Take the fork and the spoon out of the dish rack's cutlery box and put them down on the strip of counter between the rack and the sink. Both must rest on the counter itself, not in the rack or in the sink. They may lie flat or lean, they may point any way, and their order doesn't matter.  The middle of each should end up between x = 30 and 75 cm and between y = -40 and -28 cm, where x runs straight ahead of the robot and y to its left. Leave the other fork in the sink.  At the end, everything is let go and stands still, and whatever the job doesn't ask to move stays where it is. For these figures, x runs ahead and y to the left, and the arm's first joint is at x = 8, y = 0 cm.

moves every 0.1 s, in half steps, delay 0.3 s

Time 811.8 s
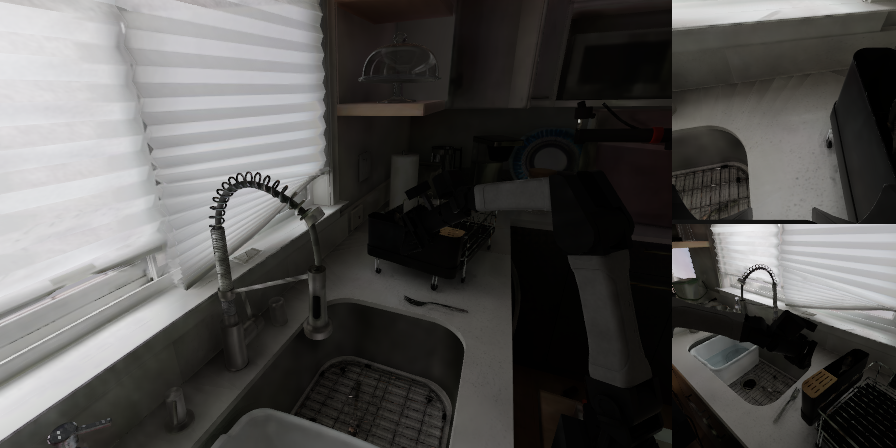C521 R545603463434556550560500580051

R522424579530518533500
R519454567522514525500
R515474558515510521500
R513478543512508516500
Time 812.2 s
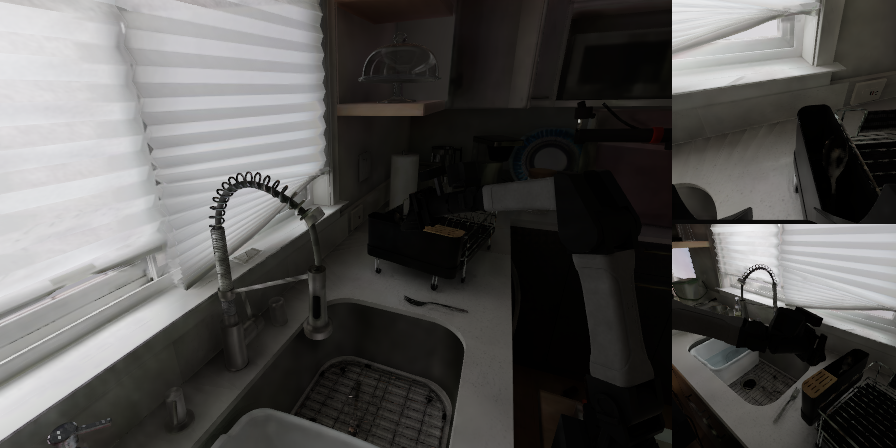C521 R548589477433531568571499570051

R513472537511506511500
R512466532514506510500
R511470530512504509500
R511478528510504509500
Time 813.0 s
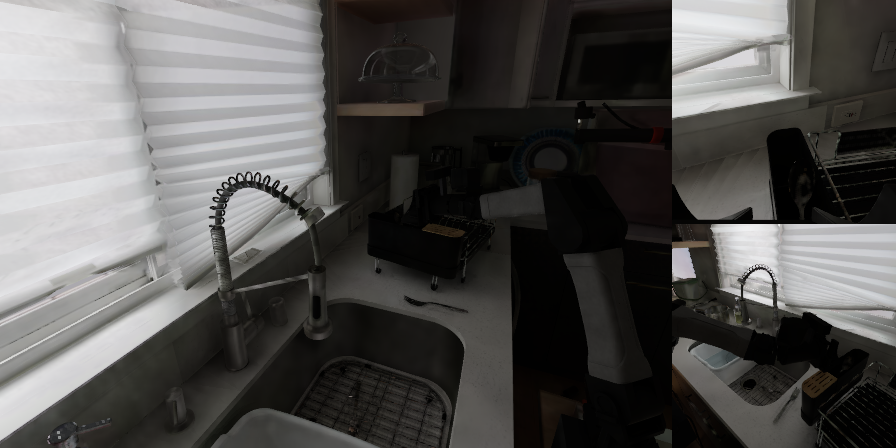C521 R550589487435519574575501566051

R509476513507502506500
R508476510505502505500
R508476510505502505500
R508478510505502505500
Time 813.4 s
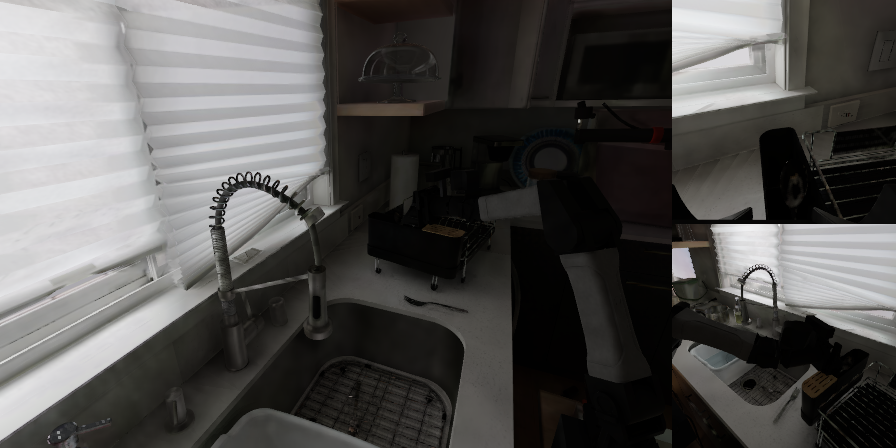C521 R551590489436518574576501565051

R508476508505502505500
R508480508505502505500
R505486505
R499492502
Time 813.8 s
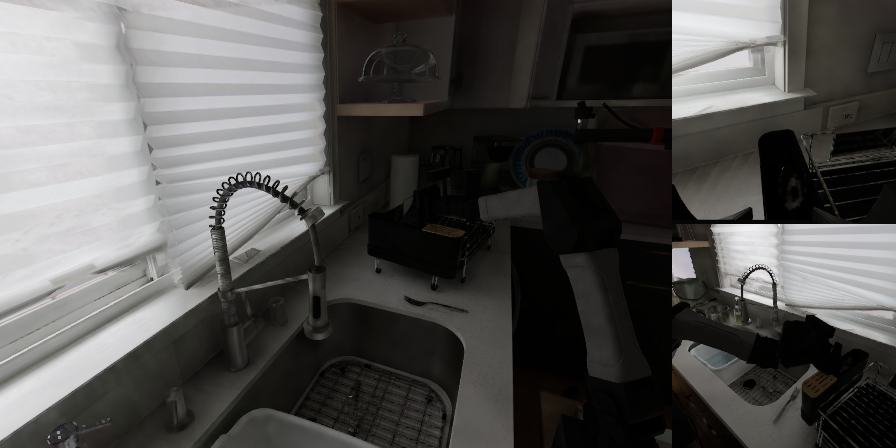C521 R551589490436517575576501565051

R498496499
R497500497
R497504497
R497504497
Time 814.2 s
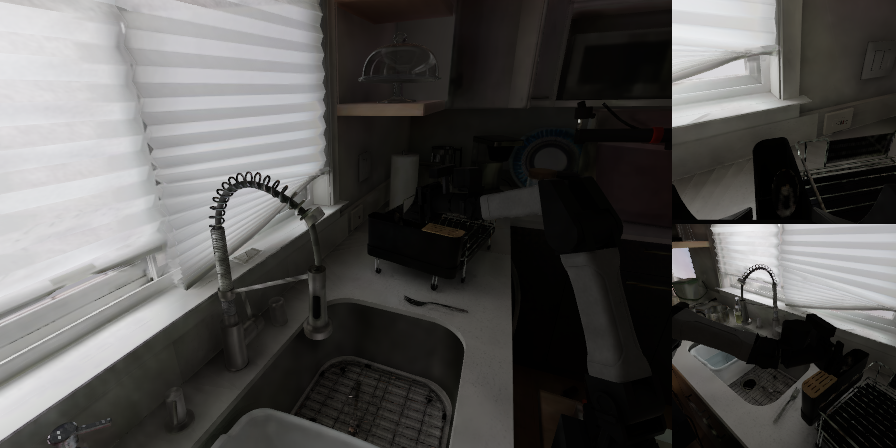C521 R552586491437514576577501564051

R497504497
R499504498
R499504498
R499504498
R499504498
hold
R489506511
R479508523502504501500
R472510536503506503500
R469510537503508503500
R470504533505508504500
R480496528505508504500
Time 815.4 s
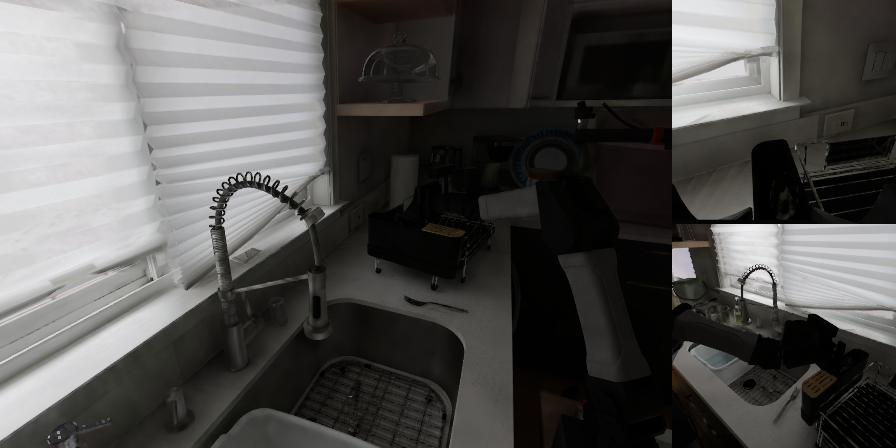C521 R551587493436514576577501564051

R489492524505508504500
R494490523505508504500
R494492523505508504500
R490498522504508501500
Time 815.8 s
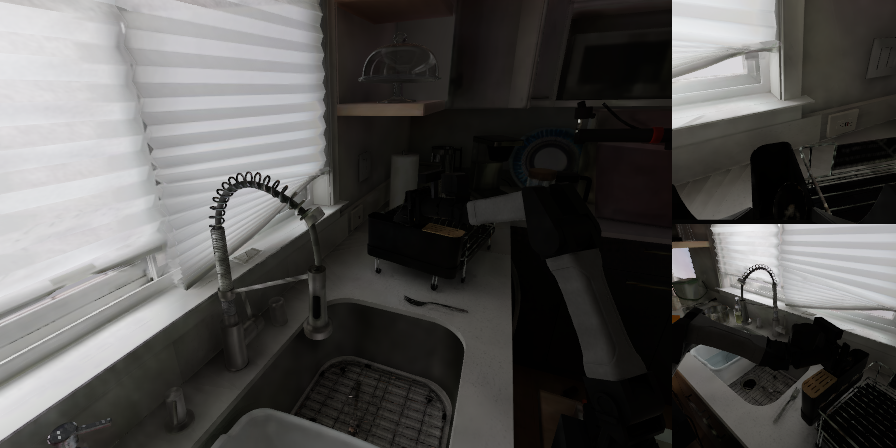C521 R546591496437513576577501564051

R489500516504506501500
R490502514502506501500
R492504512
R496500514
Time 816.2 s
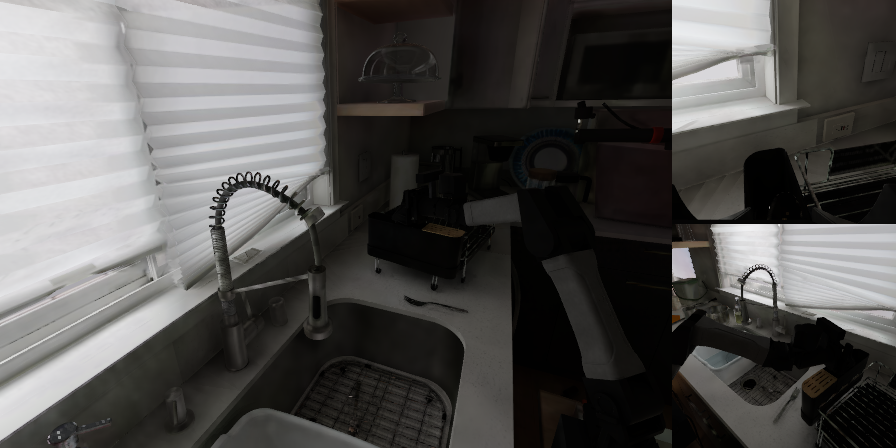C521 R545591499439511578579501562051

R499498510
R500494508
R500490508
R500490506
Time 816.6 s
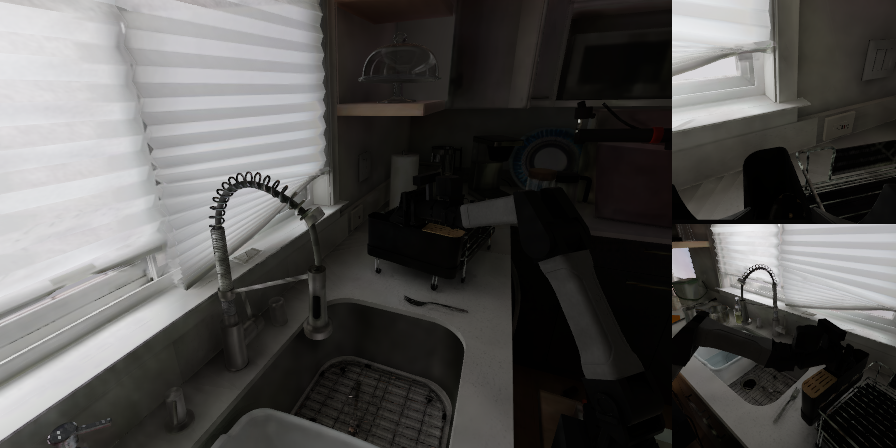C521 R544592500439511578579501561051

R500490506
R498494506
R499498504
hold
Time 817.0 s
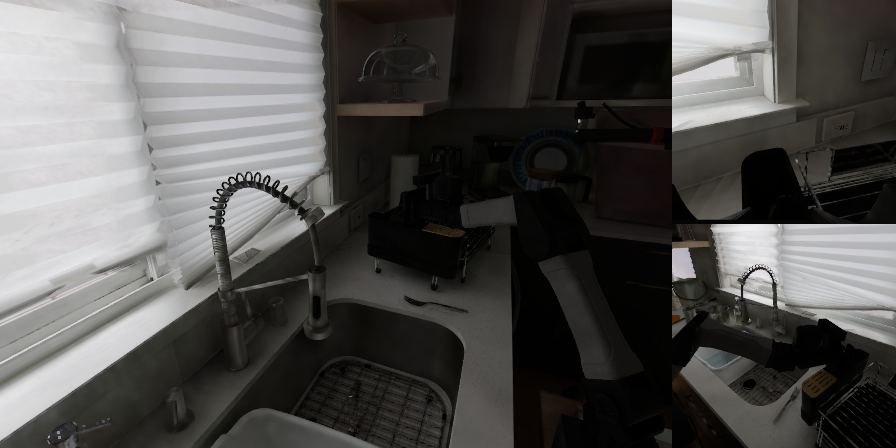C521 R544592501439511579579501561051

hold
hold
hold
R500502500500500500460
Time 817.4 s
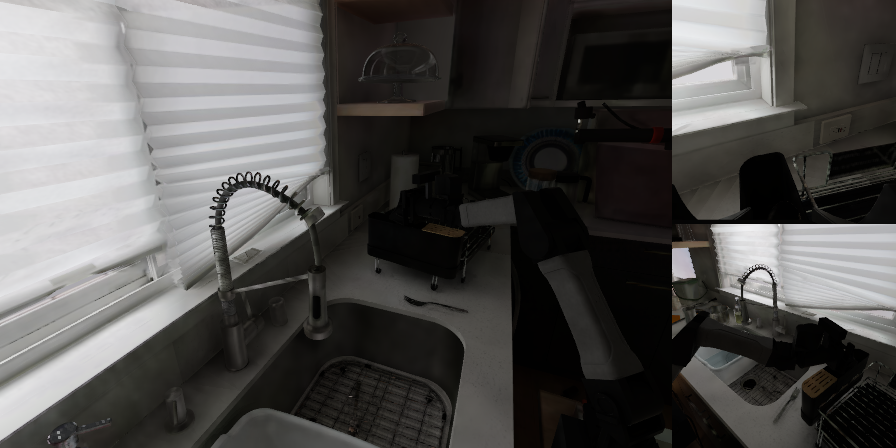C521 R544591501440510580580501560051

R500500500500500500460
R500500500500500500463
R500500500500498500475
R500500500500498500476
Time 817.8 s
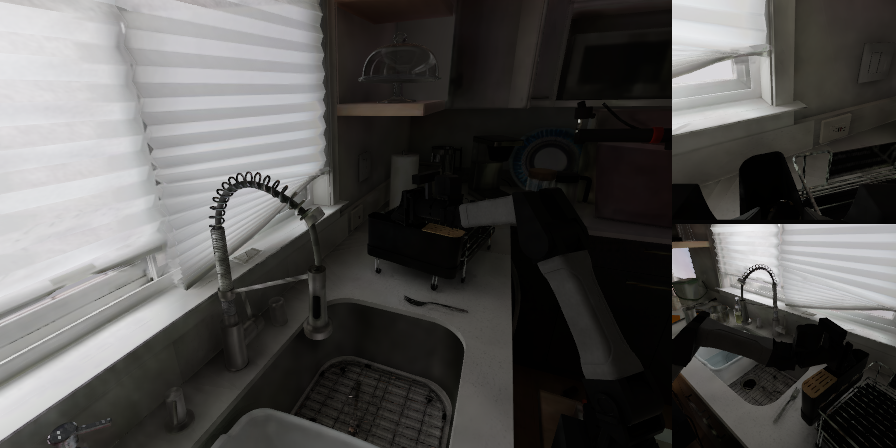C521 R544591501441510580580501560031

R500500500500500500476
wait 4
R504482501503500503490
R508464502507500504490
R510426501512500508490
R509390498520500510490
R509348490525498513490
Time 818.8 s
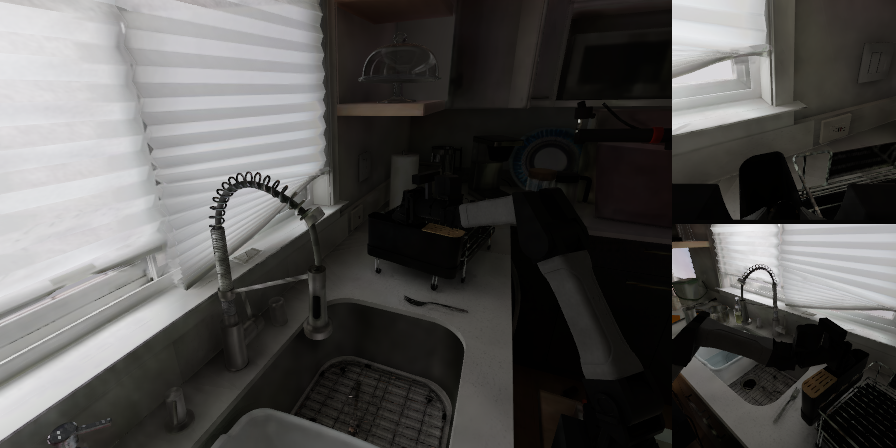C521 R544591501441510580580501560025

R513320481531498517490
R516342479525498513490
R517326461525496513490
R516358463522498510490
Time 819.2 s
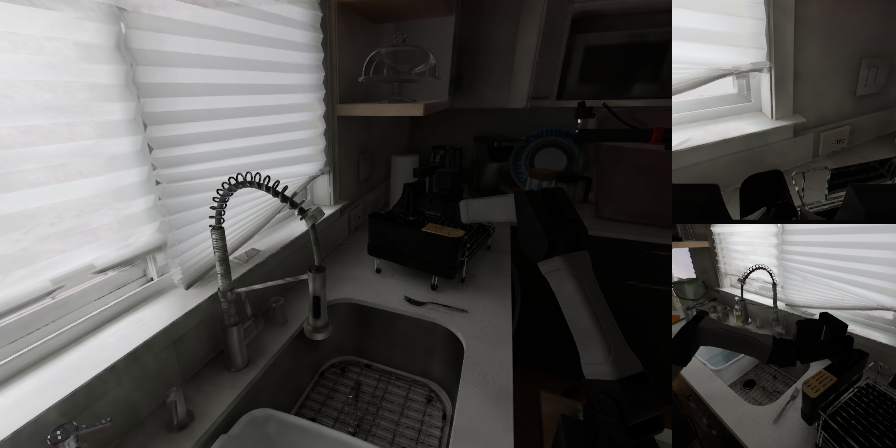C521 R543584502440505580580501560025

R514346450522496510490
R493384434511492499490
R475418417503488488490
R464446405495484482490
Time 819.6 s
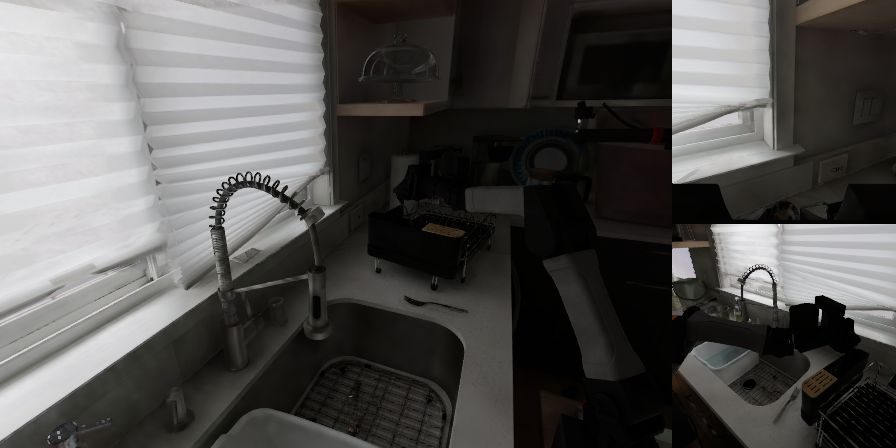C521 R544569501440495580580500560025

R456484403489482472490
R453524406482480466490
R467548423480484466490
R480574437477484463490
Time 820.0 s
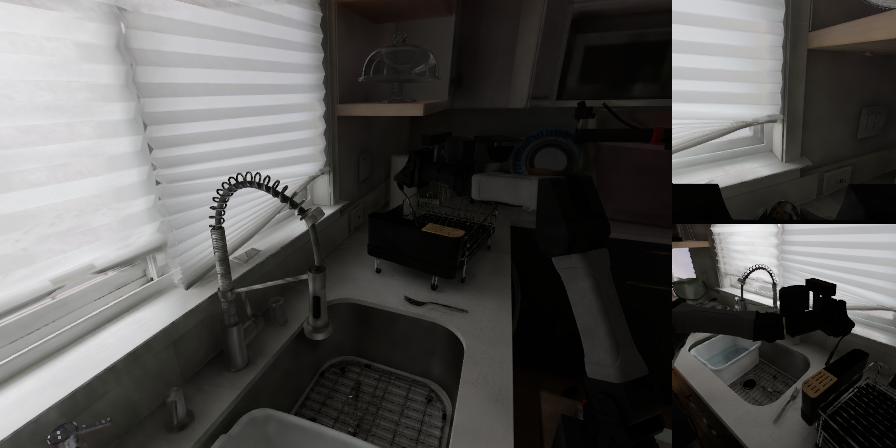C521 R541558493437495577578497563025

R490584444478484459490
R495570449481486464490
R500574454483486462490
R497578458486484461490
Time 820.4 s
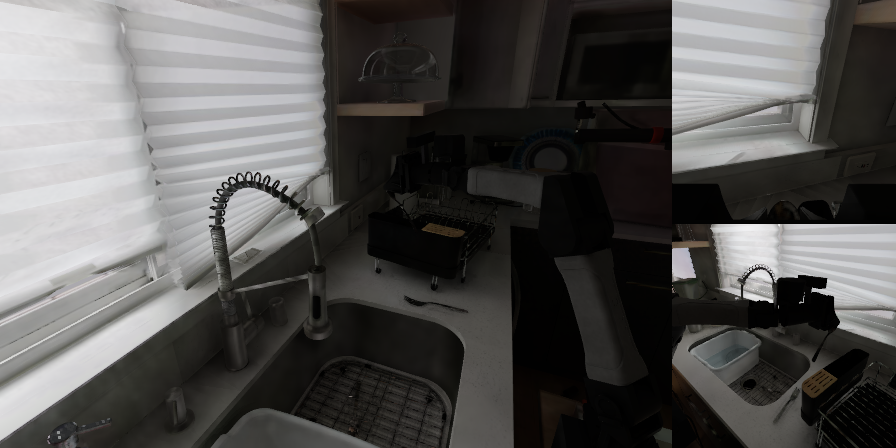C521 R534564484431511571571492570025

R495572464487484463490
R498582470487484463490
R502594478488484461490
R506596479488484461490
